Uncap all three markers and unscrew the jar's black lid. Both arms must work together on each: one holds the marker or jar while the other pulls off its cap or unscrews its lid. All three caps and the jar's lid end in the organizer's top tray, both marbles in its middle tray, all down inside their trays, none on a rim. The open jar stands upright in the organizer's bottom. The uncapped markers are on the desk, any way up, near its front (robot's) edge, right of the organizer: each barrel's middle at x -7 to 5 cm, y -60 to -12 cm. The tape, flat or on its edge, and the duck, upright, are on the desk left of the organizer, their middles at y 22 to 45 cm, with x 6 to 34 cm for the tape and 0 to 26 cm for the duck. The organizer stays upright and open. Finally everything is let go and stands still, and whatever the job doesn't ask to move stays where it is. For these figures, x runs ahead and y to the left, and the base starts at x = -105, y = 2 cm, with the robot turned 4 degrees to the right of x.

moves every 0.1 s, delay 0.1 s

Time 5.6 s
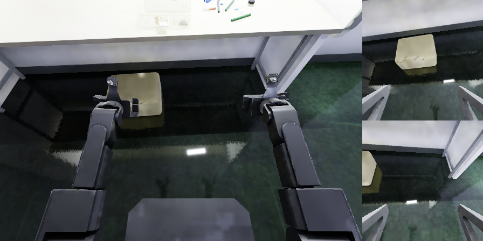C558 R571621350508556583599488498099e580604234 L440622350491556582599514501099e431604234

R501470502e492437499 L499467501e508438497
R500473501e492440499 L499471501e508440497
R500469502e491437499 L499467501e508436497
R500472502e492440499 L499470501e508440497
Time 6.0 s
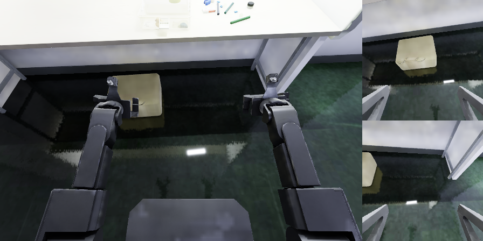C559 R572620352508555583599488498099e580603235 L440621350491556582599514501099e431603234

R500468502e492436499 L499466501e508436497
R500471502e491439499 L499469501e508438497
R500474502e491442499 L499471501e508442497
R500470502e491438499 L500467501e508438497
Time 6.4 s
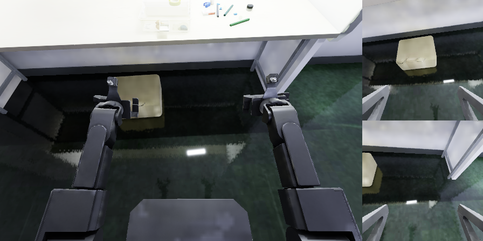C558 R576622349509555583599488497099e583605233 L444623350492556582599514500099e434605234

R500473501e492440499 L499471501e508440497
R500469502e492436499 L499467501e508437497
R500472502e491440499 L499470501e508440497
R500468502e491436499 L499465501e508436497
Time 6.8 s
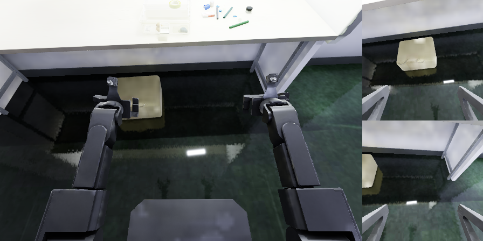C559 R573623352509555583599488497099e581606235 L441624351492556582599514501099e432606235

R501471502e492438499 L499469501e508438497
R500474502e491442499 L499471502e508442497
R500470502e491438499 L499468501e508438497
R500473501e491441499 L499471501e508441497
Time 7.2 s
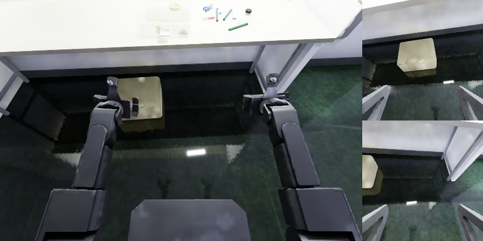C559 R571618350508555583599488498099e579601234 L439619349491556582599514501099e431601232

R500468502e491437499 L499467501e508437497
R500472502e492439499 L500470501e508439497
R500468502e491436499 L500466501e508436497
R500471502e491439499 L499469501e508438497
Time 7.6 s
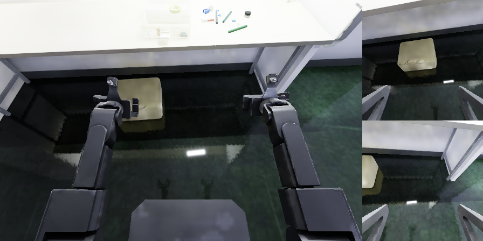C559 R574622351508556583599488498099e583605235 L443623350491556582599514501099e434605234

R500474502e491442499 L499471502e508442497
R500470502e491438499 L499467501e508438497
R500473501e491441499 L500471501e508441497
R500469502e491437499 L500467501e508437497
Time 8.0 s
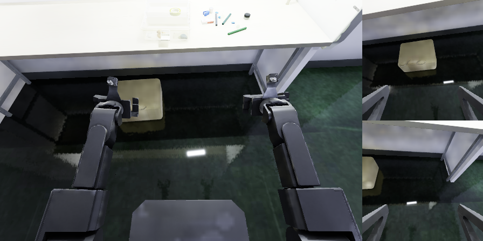C559 R569623349508555583599488499099e578606233 L437624347491556582599514502099e429606231

R500472502e492440499 L499470501e508439497
R500468502e491436499 L499466501e508435497
R500471502e491439499 L499469501e508438497
R500474502e491442499 L499471502e508442497
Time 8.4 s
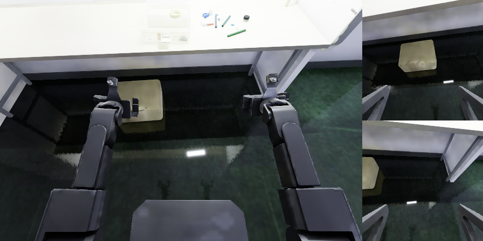C559 R572625347509556583599488498099e580609231 L441626346492556582599514501099e432608231

R500470502e492438499 L499468501e508438497
R500473501e492441499 L499471501e508440497
R500469502e491437499 L499467501e508436498
R500472502e492439499 L499470501e508439497
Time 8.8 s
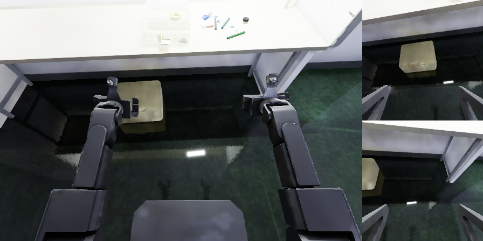C559 R573624349508555583599488498099e581608233 L441625349491556582599514501099e432608233

R500468502e491436499 L499466501e508436497
R500471502e491439499 L499469501e508438497
R500474502e491442499 L499471501e508442497
R501470502e492438499 L499467501e508437497
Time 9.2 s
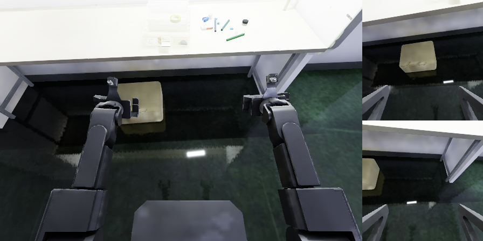C559 R573623350509555583599488498099e581606233 L441624349492556582599514501099e432606233

R500473501e492440499 L499471501e508440497
R500469502e491437499 L499467501e508437497
R500472502e491440499 L499470501e508440497
R500467502e491436499 L499466501e508436497
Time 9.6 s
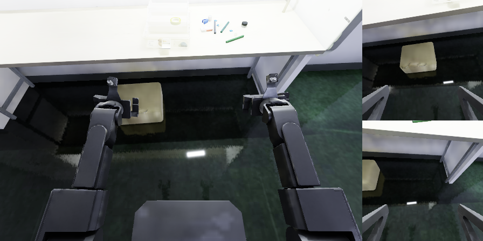C559 R571621351509555583599488497099e579604235 L440622351492556582599514500099e430604235

R500471502e491439499 L499469501e508438497
R500473502e491442499 L499471502e508442497
R500472502e491440499 L499470501e508440497
R500475502e491443499 L499473501e508443497
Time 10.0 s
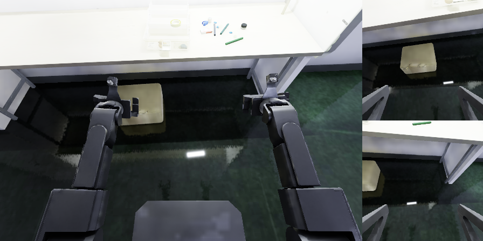C559 R572621348509555583599488497099e579605232 L441622349492556583599514500099e431605233

R500478501e491446499 L500476501e508446497
R500482501e492449499 L500480500e508449498
R501484500e492452499 L500484499e507452498
R501485500e492455499 L499485499e506455498
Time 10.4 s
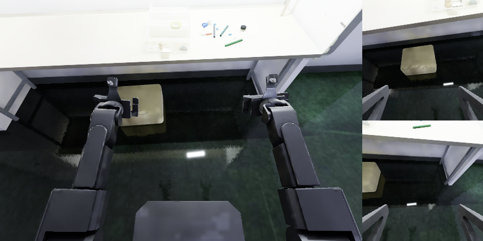C558 R572621352508554584599488498099e580603235 L441622351492555583599514501099e431603234

R501485500e493458499 L499485498e506458498
R499484500e493461499 L500485499e506460498
R497483500e493464499 L501484499e506463498
R498482500e494466499 L501484499e506466499
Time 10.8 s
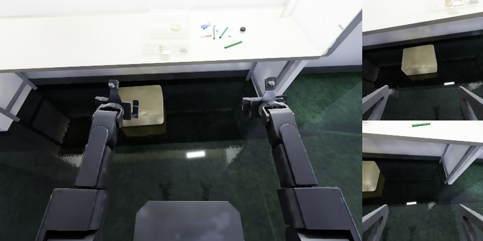C559 R574626349508555583599488498099e581605233 L441626349491555583599515500099e433605232

R500483500e496469499 L502483500e506469499
R501484500e497472499 L501483500e505472499
R500484499e497474499 L499483499e503474499
R499483499e498477499 L499483500e501477499
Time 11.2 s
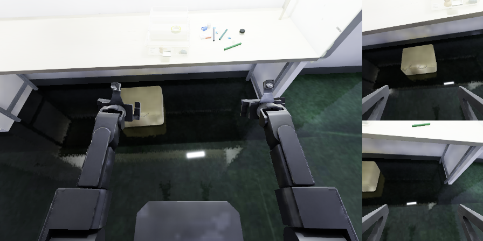C560 R574631349508555583599488498099e581608232 L442632347491555583599515501099e435608230

R499483500e499480499 L500483500e501480499
R500485500e500483499 L501485500e501483499
R500488500e500486499 L501488500e501486499
R500491500e500489499 L501490500e501489499
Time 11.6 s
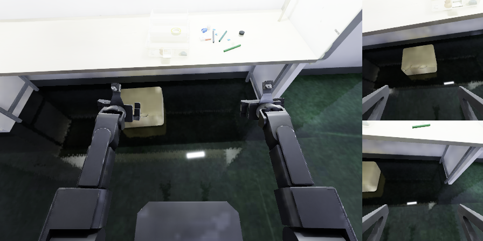C560 R572631349509555583599488497099e578608232 L440632349492555583599515500099e432607233

R500494500 L501494500
R500496500 L501495501
R500498500 L501497500
R499498500 L501497501
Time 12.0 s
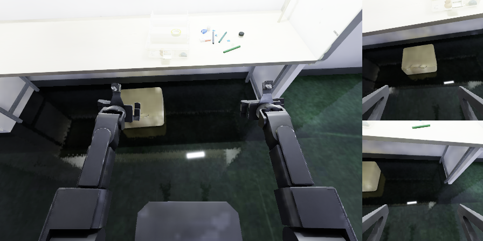C560 R572632349509556582599488497099e578608232 L440632349492556582599515500099e432608233

R500498500 L501497501
R500498500 L501497501
L501498500
L501498500
R500498500
R500498500
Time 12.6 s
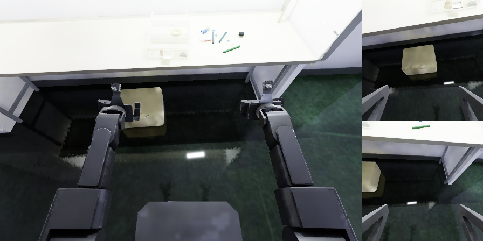C560 R572632349509556583599488497099e578608232 L440632349492556583599515500099e432608232

R500498501
R500498501
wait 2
R503496492497500501500 L507497494498501498500
R507493485495500501500 L514495489496502497500
R516484468491500503500 L531489478492503493500
R527482450485501503500 L544484470489505490500
R534473442484501502500 L554477465489506489500
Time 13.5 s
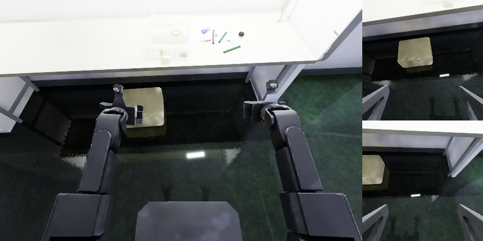C560 R574629341505566575600493499099e580607228 L446632342497565576600509497099e435608229

R531468444485501503500 L556475463489507489500
R528469451487501502500 L557475463489507488500
R525474455488500502500 L556476463488506488500
R518483468492500501500 L551478467489505488500
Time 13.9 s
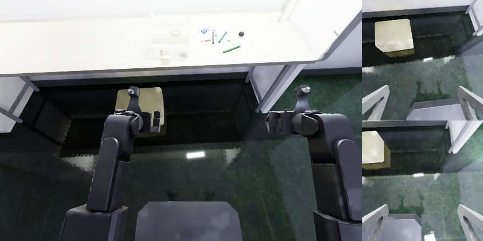C560 R584621319501582557600499500099e589604217 L468626326513579560599492488099e444610224

R514488479495501499500 L546479471491505489500e513500498
R505495489e518490494 L530486480494504493500e499499502
R504498495e519489496 L520490487497504497500
R503501496499498498500 L506496494
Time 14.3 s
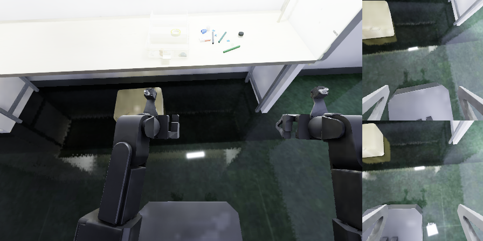C560 R588616313501586552600500498099e594602213 L484620316527583549596477485099e450611223

R499502497 L502498498e494499502
R498502497 Le493499502
R498502497
R499502497 L497499501
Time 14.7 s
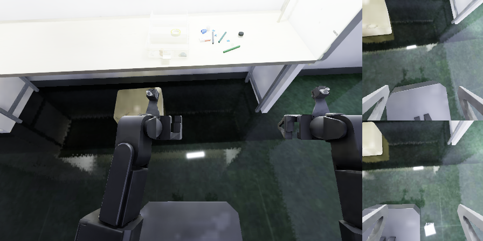C560 R589616312501586552600499499099e597600213 L486619315528583548596476485099e450611223

R499501498 L497499501
L497499501
L499498501
L500499500
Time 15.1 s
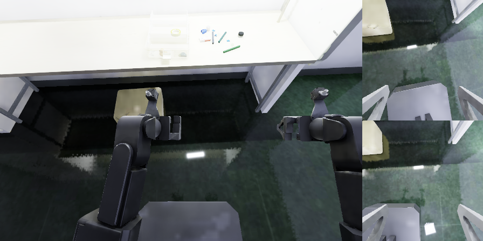C560 R588617312501586551600500499099e597600213 L485620315528584547596477485099e449611223

B505500501
B510499501
B515499501
B518498502
B520498502
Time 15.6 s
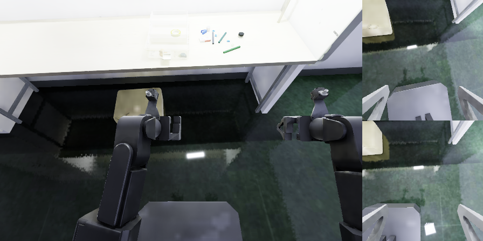C560 R588617312501586551600500499099e598600213 L485620315528584547596477485099e449611223

B520498502
B521498502
B521498502
B521498501
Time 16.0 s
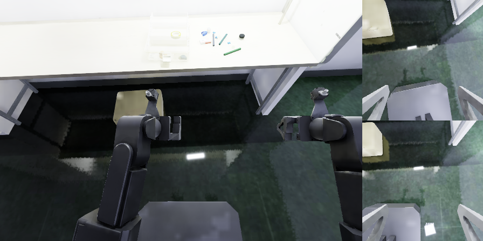C558 R590611315501586551600500499099e599594215 L487614318528584547596477484099e451605226

B521497501
B520497502
B520497502
B520498502
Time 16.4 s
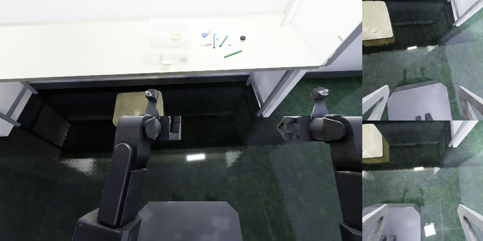C559 R587615316500586551600500500099e597598217 L483618318527584548596477485099e448609226

B520498502
B521498502
B521498502
B521498502
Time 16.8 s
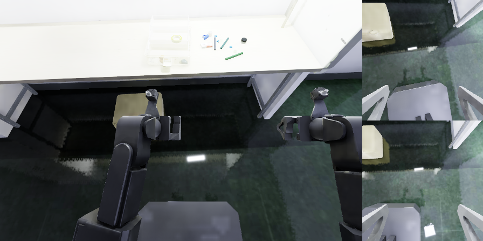C559 R590618311500586551600500500099e600601212 L487620313528584547596477485099e451611221

B521497502
B521497501
B520497501
B520498502
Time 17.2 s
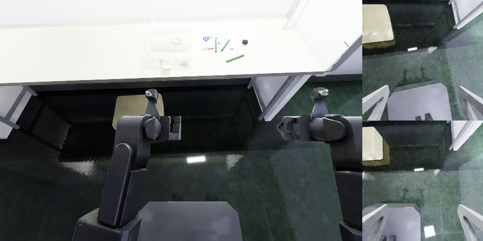C559 R588615314500586551600500500099e598598215 L485617316528584548596477485099e449609224

B520498502
B520498502
B521498502
B521498502
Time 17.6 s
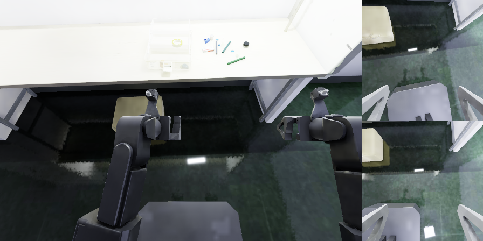C559 R587616314500586551600500500099e597599215 L484619316528584547596477485099e448610224

B521497502
B521497502
B521497502
B521498502
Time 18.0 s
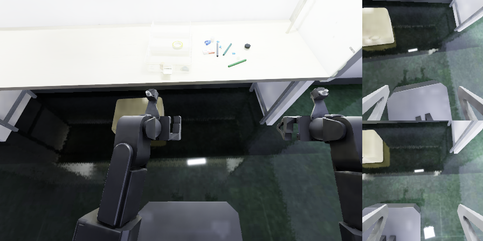C559 R587616313500586551600500500099e597599214 L484618315527584548596477486099e449609223

B520498501
B520498501
B520498502
B520498502
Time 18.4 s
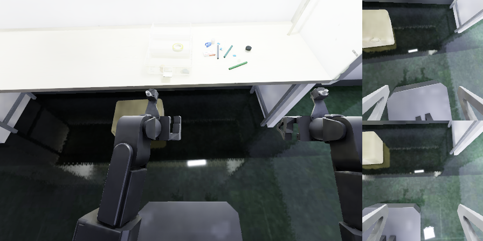C559 R592615312500586551600500500099e601598212 L488618314528584547596477485099e452609222

B521497502
B521497502
B521497502
B521498502
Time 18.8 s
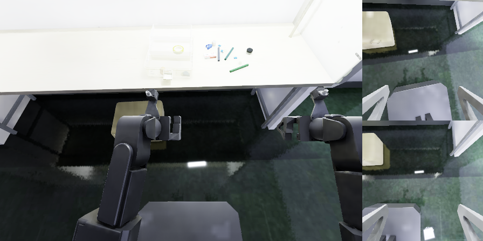C559 R586618315500586551600500501099e597601216 L483620315527584548596477487099e448612223

B521498502
B520498501
B520498501
B520497502
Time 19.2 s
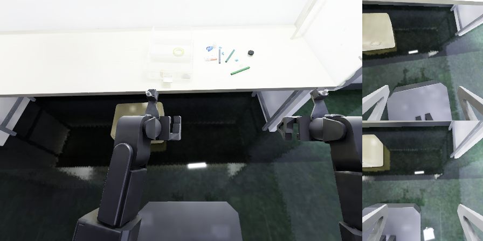C559 R588616313500586551600500500099e597599214 L484619316528584547596477485099e449610224

B520497502
B521497502
B521498502
B521498502
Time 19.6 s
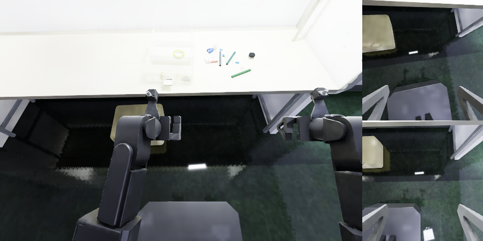C559 R589615311501586551600500499099e598598212 L486618315528584547596477484099e449609223

B521498502
B521498502
B520498502
B520498502
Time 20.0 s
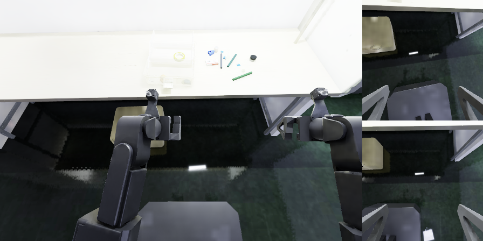C559 R588617314500586551600500500099e598600215 L484619316528584547596477485099e449611224

B520497501
B520497501
B521497502
B521498502
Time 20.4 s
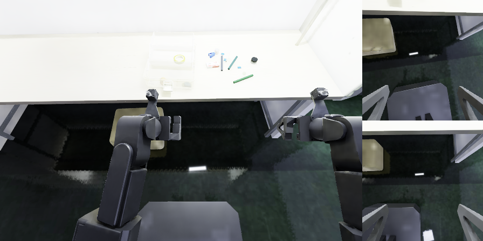C559 R590617309500586551600500500099e600600209 L487619311528584547596477485099e451610219

B521498502
B521498502
B521498502
B520497502
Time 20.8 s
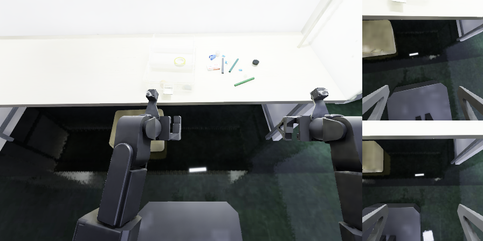C559 R588619317500586551600500500099e598602218 L485622318527584548596477486099e449613226

B520497502
B520497501
B520498501
B521498502
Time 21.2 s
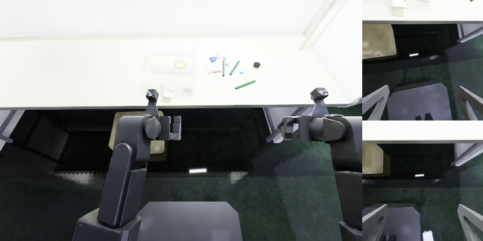C559 R589618314500586551600500500099e599601215 L486621316527584548596477486099e451612224

B521498502
B521498502
B521498502
B520498502
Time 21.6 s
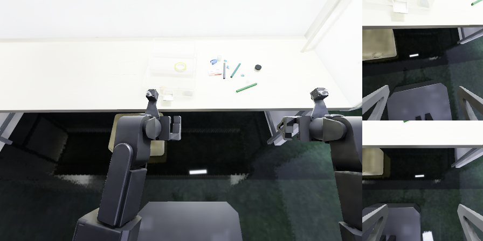C559 R588614313501586551600500499099e597597214 L484617316528584547596477485099e448608224

B520497502
B520497502
B520497502
B521498502
